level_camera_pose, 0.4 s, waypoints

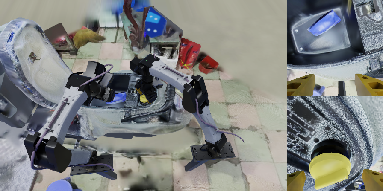R -10 801 468, -10 98 -16, 62 -6 -79, 67. L -202 705 428, 10 92 38, 94 4 -34, 47. Camera 1563, -2 86 51, 100 2 0
R498700367490598484562494421067 L449676357510592538594504466047

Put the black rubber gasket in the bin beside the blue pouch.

R513680364482598504572516432068 L463677372514592538592502462059
